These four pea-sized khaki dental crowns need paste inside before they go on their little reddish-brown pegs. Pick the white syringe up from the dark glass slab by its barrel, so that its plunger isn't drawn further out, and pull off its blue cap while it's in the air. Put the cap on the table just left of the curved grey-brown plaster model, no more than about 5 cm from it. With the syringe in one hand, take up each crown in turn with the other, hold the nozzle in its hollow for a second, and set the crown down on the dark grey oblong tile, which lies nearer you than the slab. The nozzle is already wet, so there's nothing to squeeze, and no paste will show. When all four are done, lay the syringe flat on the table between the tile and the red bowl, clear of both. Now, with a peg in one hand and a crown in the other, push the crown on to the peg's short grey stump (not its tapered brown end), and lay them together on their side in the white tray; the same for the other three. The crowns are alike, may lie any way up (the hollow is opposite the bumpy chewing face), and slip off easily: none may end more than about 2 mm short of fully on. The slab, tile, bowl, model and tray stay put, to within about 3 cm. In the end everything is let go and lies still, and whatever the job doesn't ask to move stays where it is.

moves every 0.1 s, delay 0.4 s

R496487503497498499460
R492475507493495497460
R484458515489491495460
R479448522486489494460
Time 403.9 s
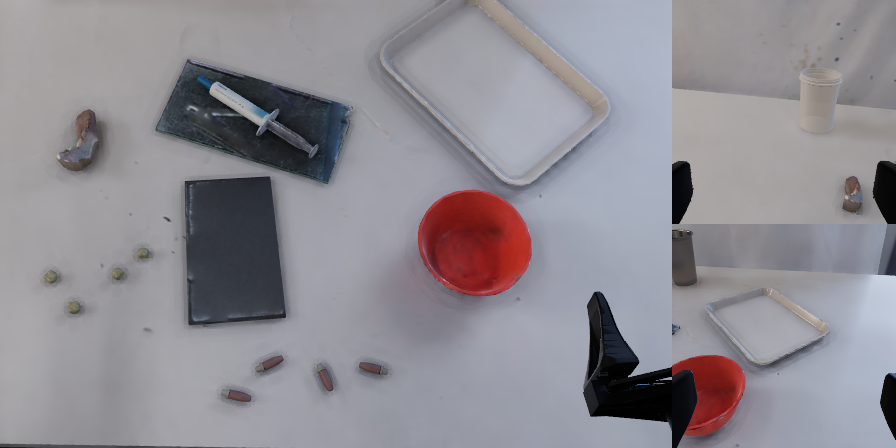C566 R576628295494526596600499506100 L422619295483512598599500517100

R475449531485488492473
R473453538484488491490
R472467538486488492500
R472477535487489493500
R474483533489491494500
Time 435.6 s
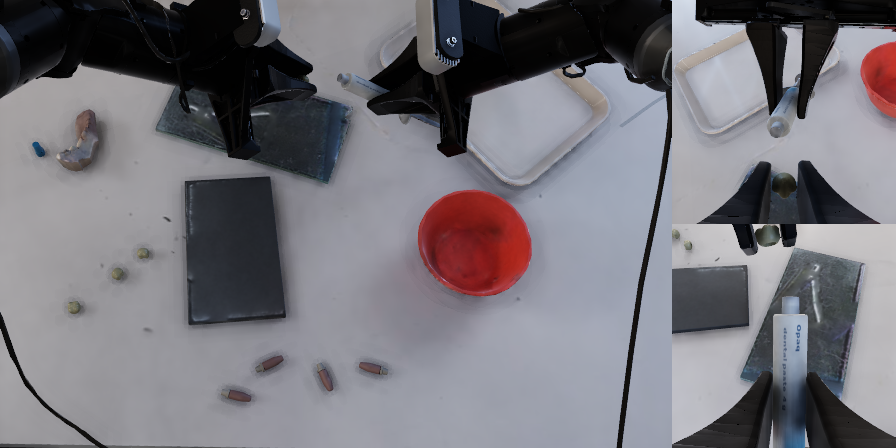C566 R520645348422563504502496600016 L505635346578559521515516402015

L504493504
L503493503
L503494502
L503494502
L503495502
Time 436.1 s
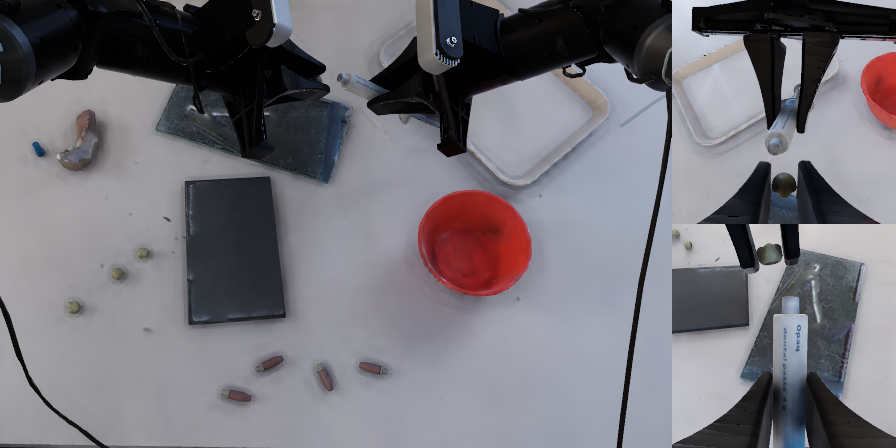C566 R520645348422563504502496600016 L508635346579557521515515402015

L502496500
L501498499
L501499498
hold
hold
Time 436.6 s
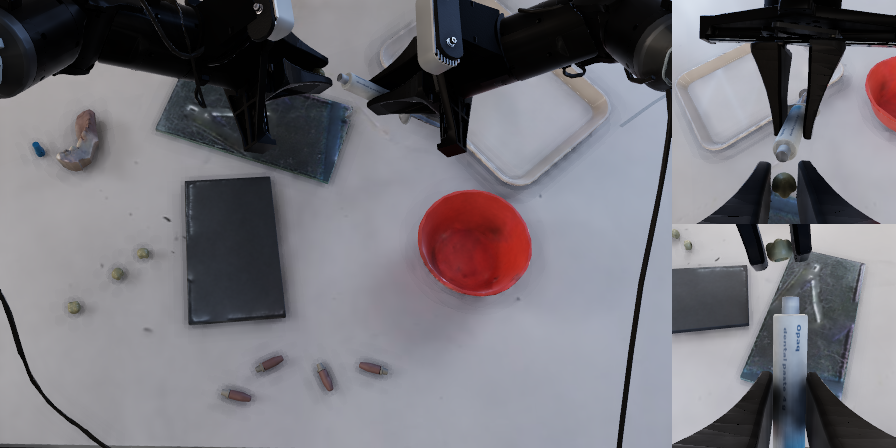C566 R520645348422563504502496600016 L508634347580556522515516403015

hold
L502501501
L505503502500501500490
L506503501
L507504501
L508505500500502500490
L507504501
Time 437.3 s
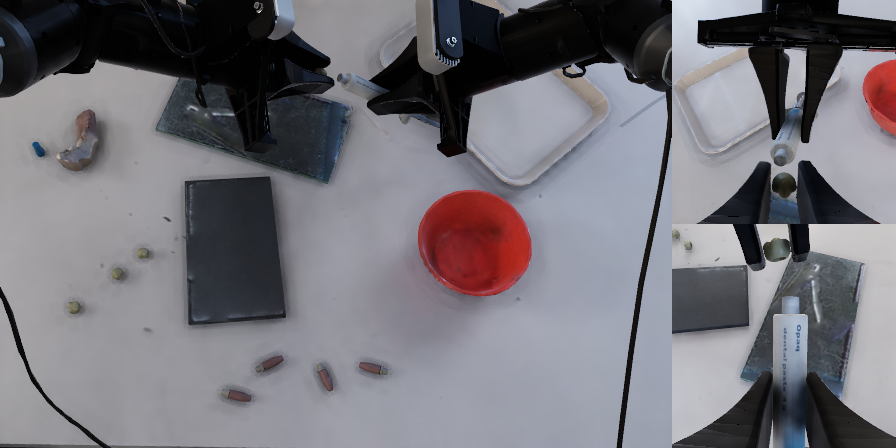C566 R520645348422563504502496600016 L509634347580556521514516402015

L504503500
L502501500
hold
hold
hold
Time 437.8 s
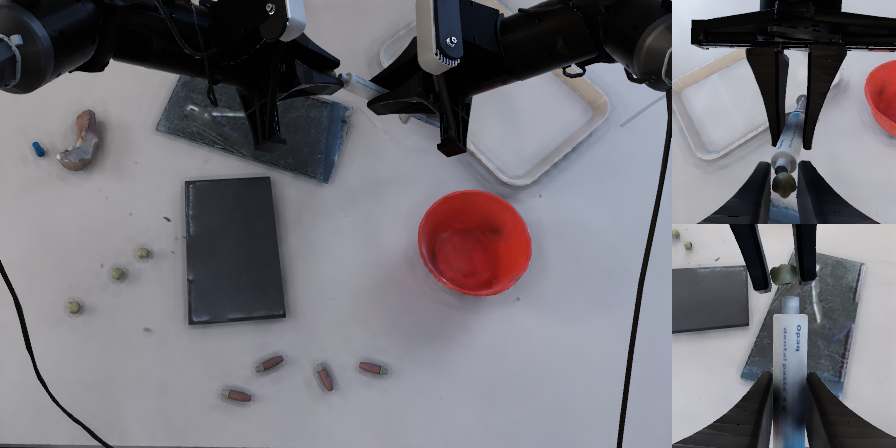C566 R520645348422563504502496600016 L511635348581556520513516402015

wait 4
L502502500
L503503500
L504503500
L503502501
L502501503
L501501504
L501501504
L502501504500500500490
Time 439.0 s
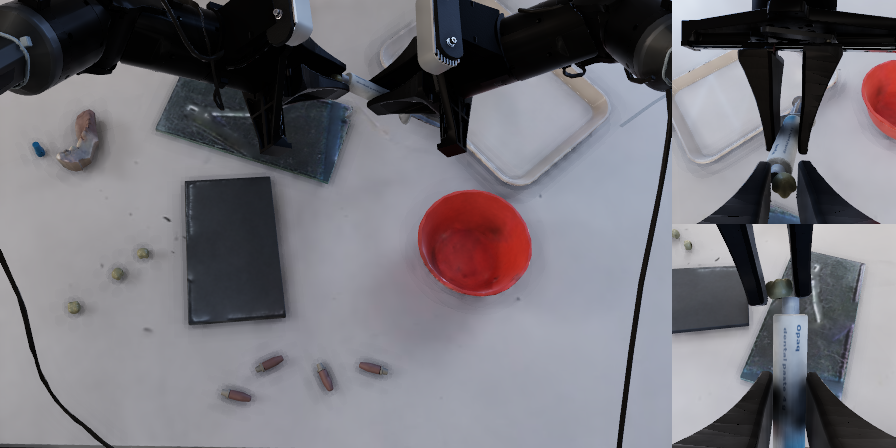C566 R520645348422563504502496600016 L513636347581556518512515402015

L501502504
L501502503
R498500498 L501502501
R499500499 L501501500
L501501500
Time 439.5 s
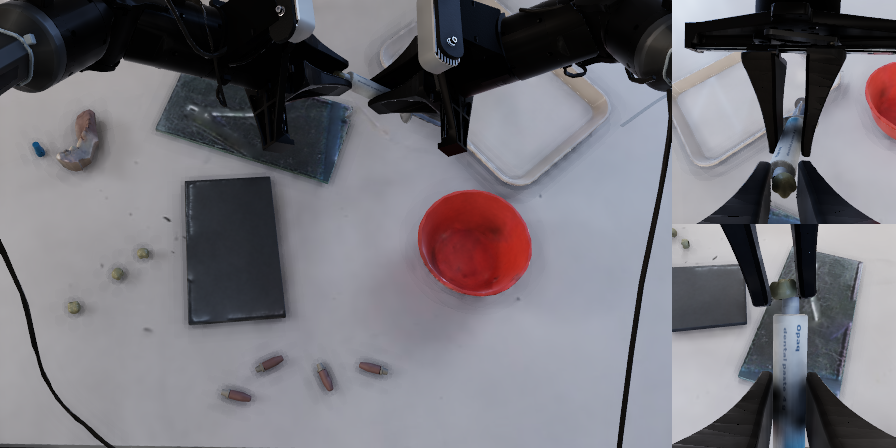C566 R520645349423563504502496600016 L513636349581555519512516402015

hold
hold
hold
hold
hold
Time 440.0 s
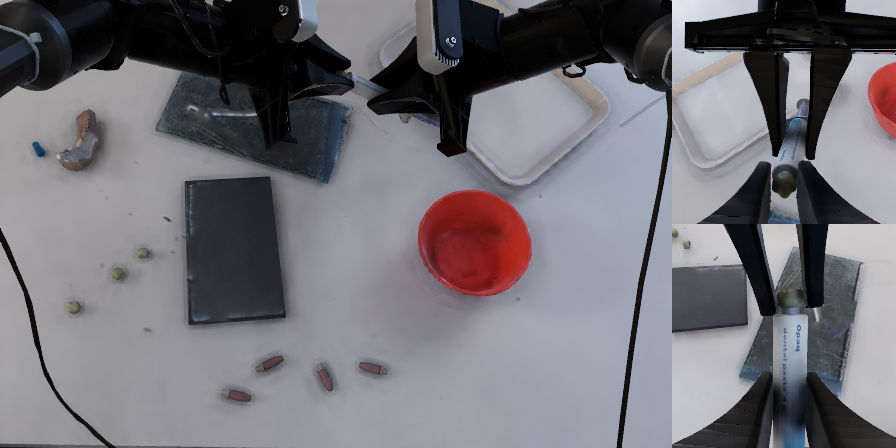C566 R520645348423563504502496600016 L514637349581555518511516402015

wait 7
L500499501
L492494499
L483488497
L484493487498502503490
L486500480495503506490
L493513469491505510490
L498522463488506513490
L500520467489505511490
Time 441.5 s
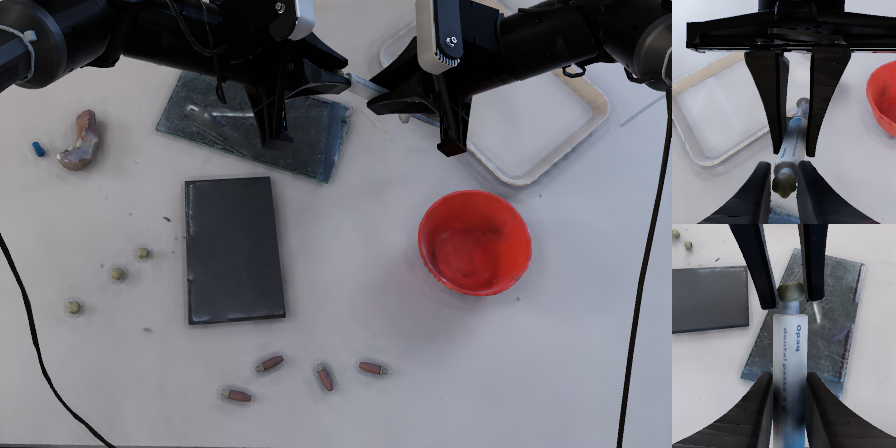C566 R520645348422563504502496600016 L512635349581556518511516402015

L499521465489505513490
L496523463489505515490
L496518470492504512490
L493519468492503514490
L490521467492503517490
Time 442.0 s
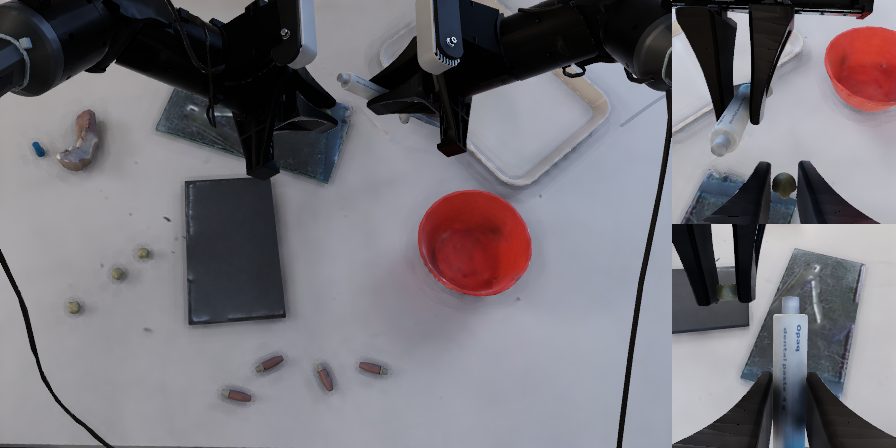C566 R520645348422563504502496600016 L510640339573568507504506400015

L486524465491502521490
L483525464492502523490
L479523468495500524490
L477521471497500525490
L475518476500499525490
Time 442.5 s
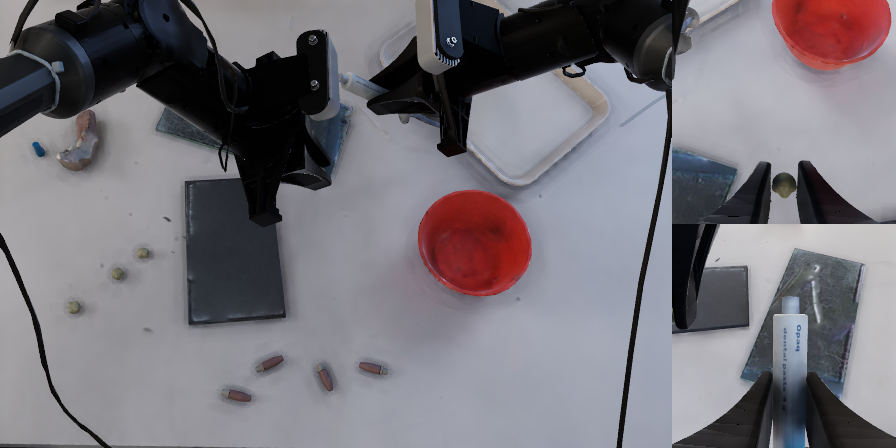C566 R520645348422563504502496600016 L509650327556583495499494400015

L474515480501498524490
L473512485504497523490
L473509489506497523490
L477509493507498518490
L482509496506498514490
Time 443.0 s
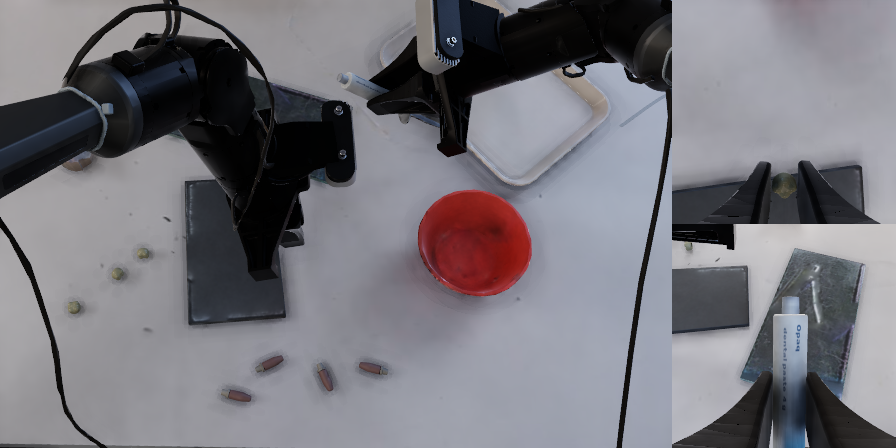C566 R520645348422563504502496600016 L503658317529595491502491400015

L487512498504499509490
L492514499502499505490
L494515498
L496515498
L497514498
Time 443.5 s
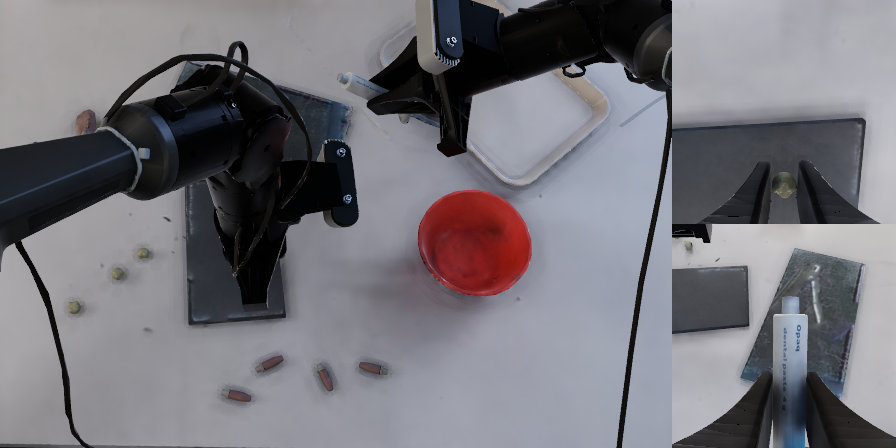C566 R520645348422563504502496600016 L496661314504600499506499400015

L497514499
L497514499
L497514498
L497511498
L497508498
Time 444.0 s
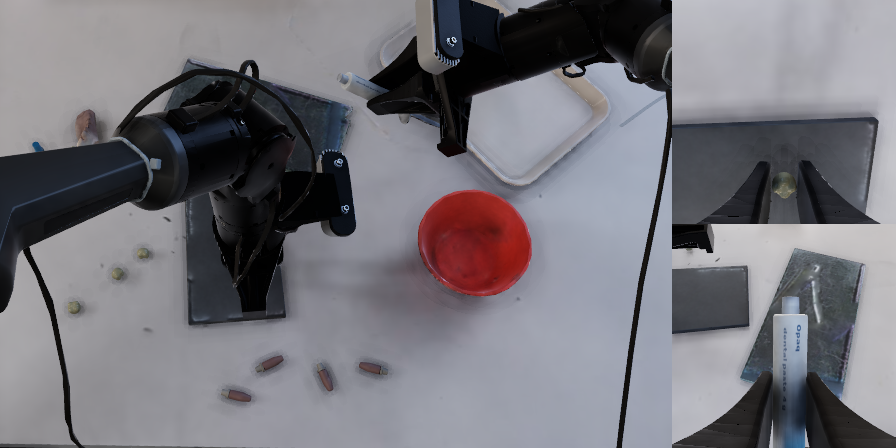C566 R520645348422563504502496600016 L495665314501600500507500400015

L497506498
L497505498
L497505498
L497504498
L498502499
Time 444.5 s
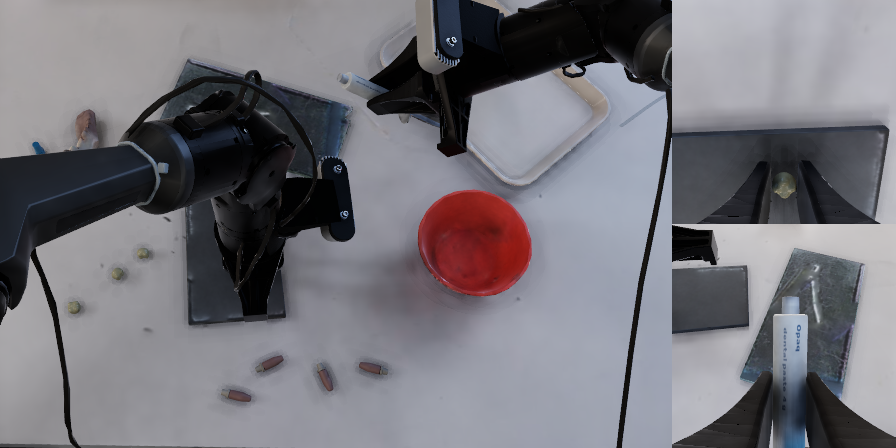C566 R520645348422563504502496600016 L495668314501600500507500400015

hold
hold
hold
L500500500500501500514
L500500500500500500511
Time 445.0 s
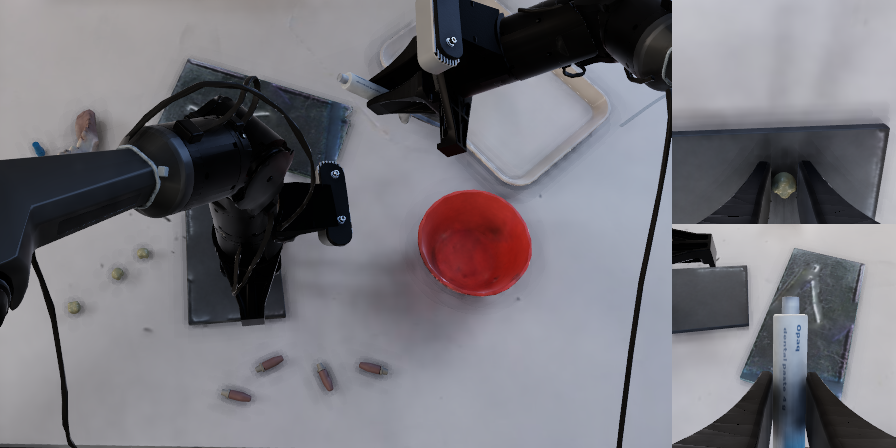C566 R520645348422563504502496600016 L494669313501600500507500400015

L500500500500500500508
hold
hold
hold
L500486500
L500472500
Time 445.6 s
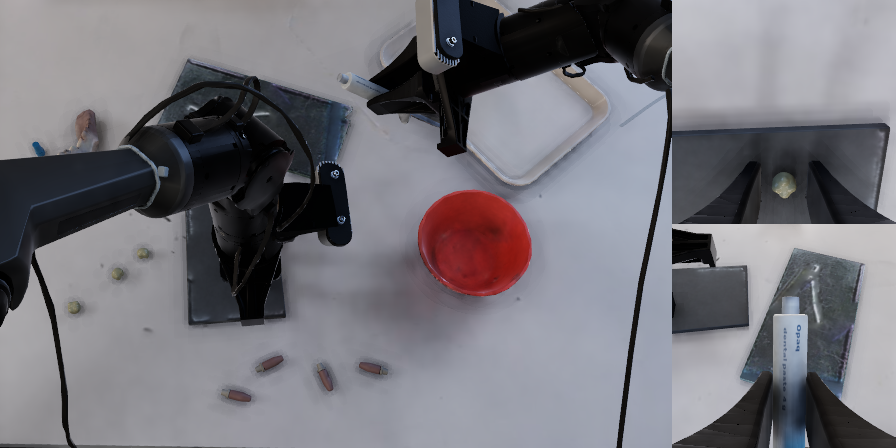C566 R520645348422563504502496600016 L494669313501600500507500400025

L486468501
L473469501
L470478502
L463488498
L459494496
L454496494
L468496497
L471497496
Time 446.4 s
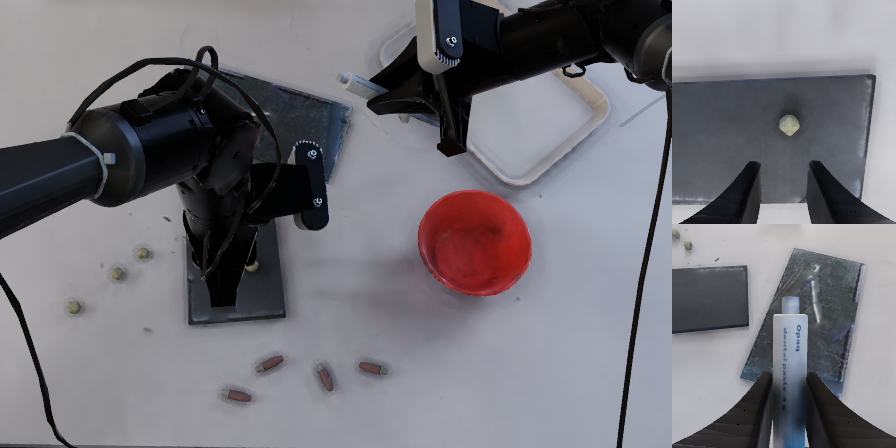C566 R520645348422563504502496600016 L486660313501600501507501400025

L468497494
L461498490501500499500
L472498493
L474499490
L471500487
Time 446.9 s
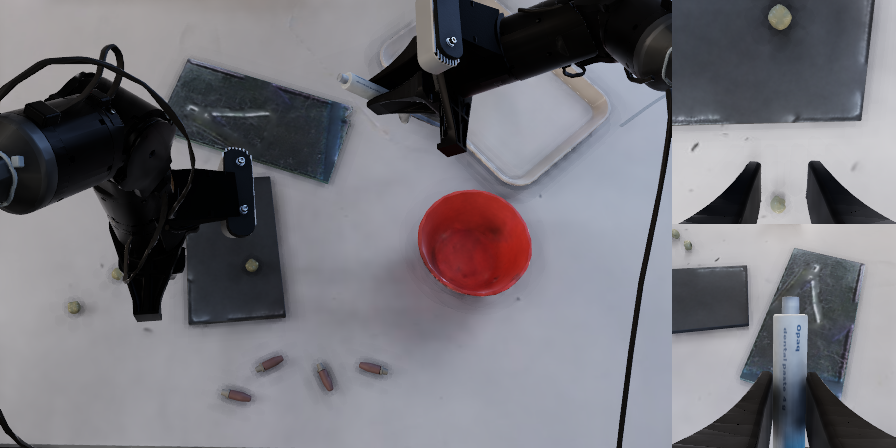C566 R520645348422563504502496600016 L472660311499600499506499400025

L467500484
L477500490
L485503493
L488507494
L491505495
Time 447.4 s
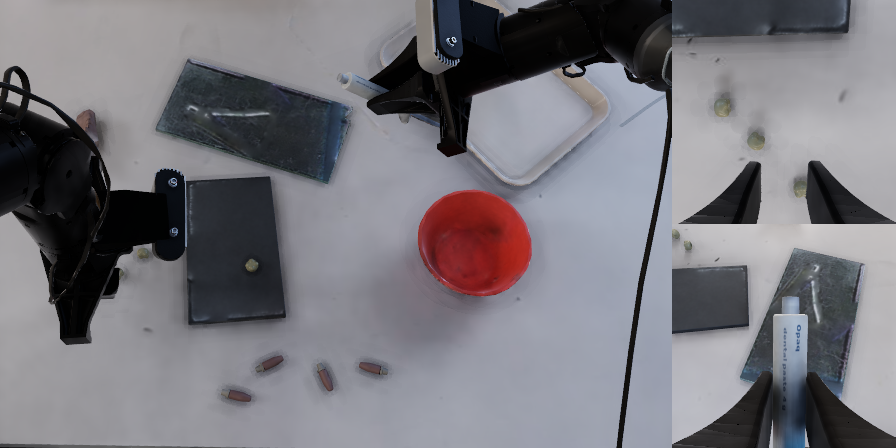C566 R520645348422563504502496600016 L458661305499600499505499400025

L496508498
L499510501
L501512502
L500510501
L500509500
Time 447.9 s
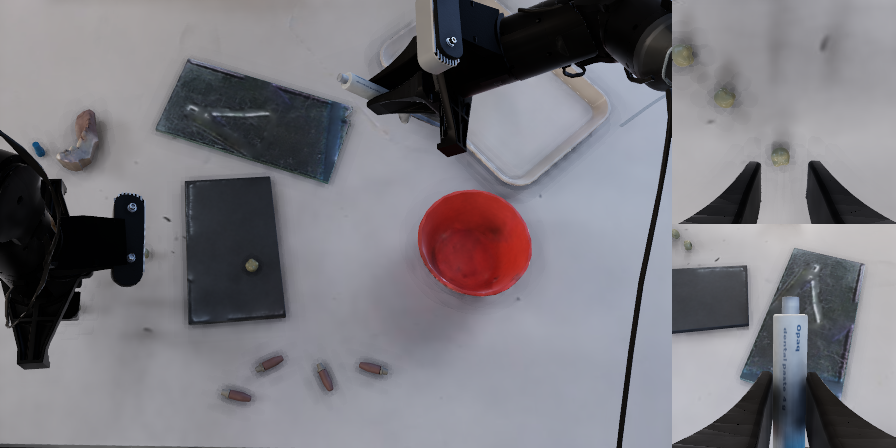C566 R520645348422563504502496600016 L451663301499600499505499400025

L500508500
L500509499
L500509500
L500510499
L500508500
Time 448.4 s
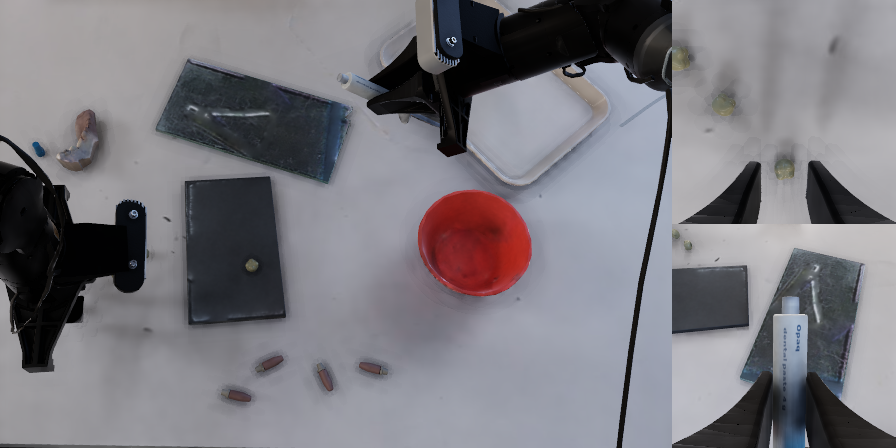C566 R520645348422563504502496600016 L451667302500600501505501400025

L500505499
L500502499
hold
hold
L500501499499498500482
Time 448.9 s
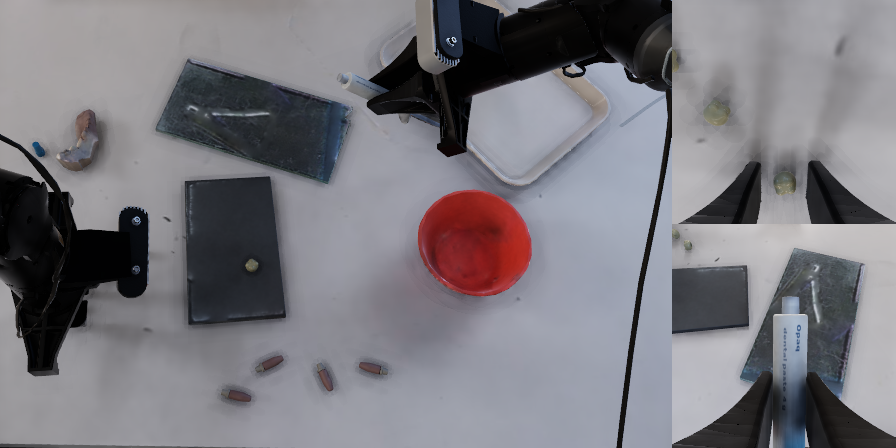C566 R520645348422563504502496600016 L451670302500600501505501400025

L500501499500499500482
L500486500500499500493
L501472500
L514469507500499495500
L526472515500499490500
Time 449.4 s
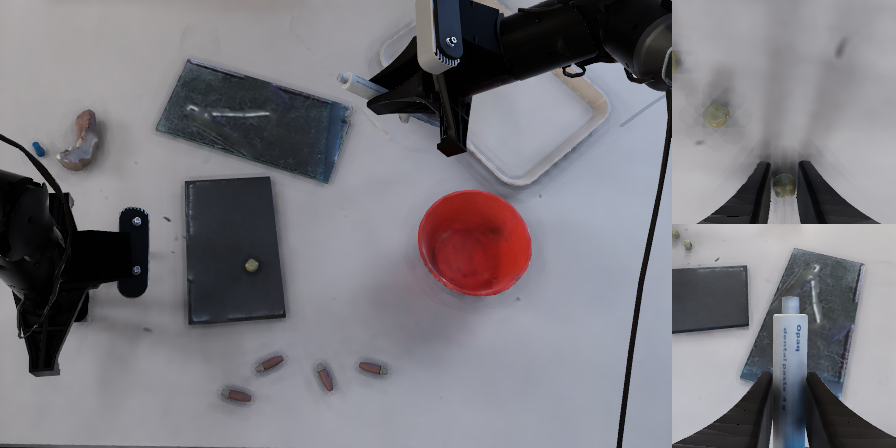C566 R520645348422563504502496600016 L451670302500600501505501400013

L530479517500499488504
L535482519500499486500
L537485520500500485500
L539486522500500484500
L528489516500500488500
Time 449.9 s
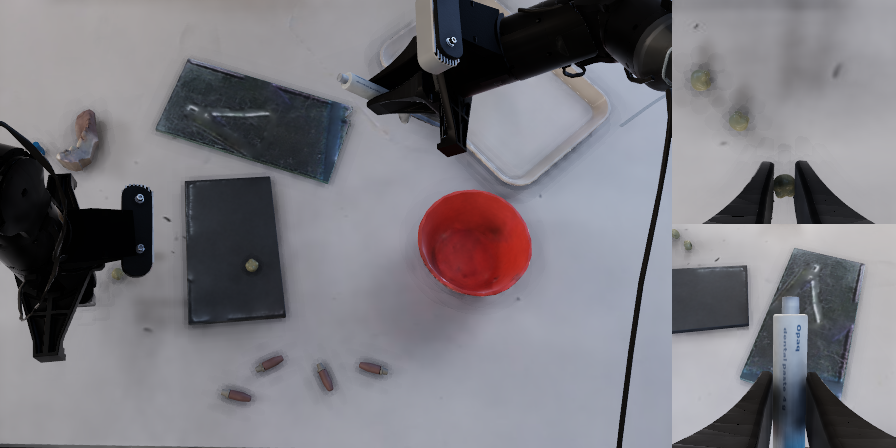C566 R520645348422563504502496600016 L456663304506600501507500400012

L527488516501500488500
L530486519501500487500
L536483523502501485500
L527486517501501488500
L526484517502501488500
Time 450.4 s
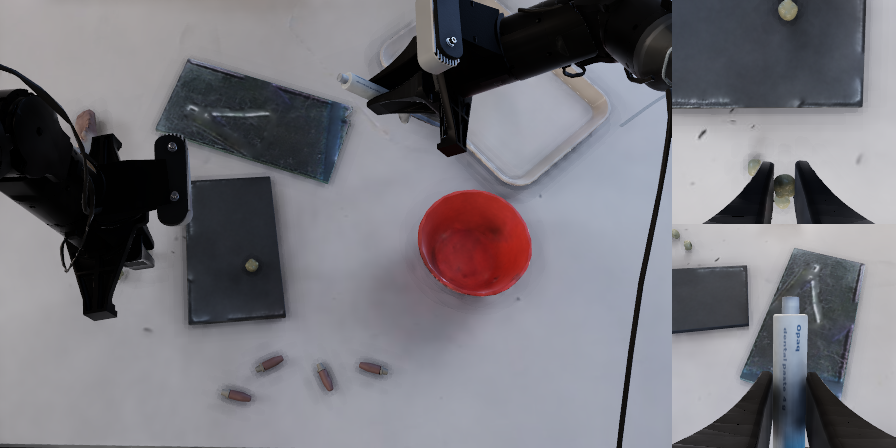C566 R520645348422563504502496600016 L470658312526596502508500400012

L528482519502501487500
L534479524504500484500
L525483518503500488500
L525481519503500488500
L527478522504501487500
